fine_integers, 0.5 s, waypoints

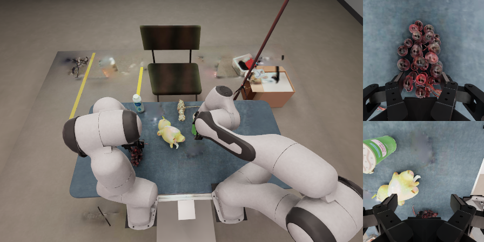R 285 -66 287, -1 27 -96, -100 0 1, 85. L 295 308 21, -31 -1 -95, -2 100 0, 56. Camera -134 31 1109, 51 -3 -86, -5 -100 0
28531,-6608,28654,-20713,20856,3039,8496,29526,30843,2105,312,-28234,56,5631

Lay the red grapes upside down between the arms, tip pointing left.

28781,-6434,28859,-20329,20875,3440,8500,29726,30692,3910,399,-28250,69,1617
